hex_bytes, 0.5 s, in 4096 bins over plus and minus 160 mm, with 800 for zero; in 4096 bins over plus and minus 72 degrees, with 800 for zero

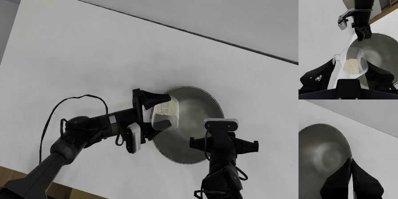R 197 819 -43, 21 84 50, 98 -22 -5, 3. L 42 782 1, 95 20 22, 5 62 -78, 78. Camera 953, 0 100 4, 100 0 0

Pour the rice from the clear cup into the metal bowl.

800800800800800800FFF8057C59B48077F2C3B7F5
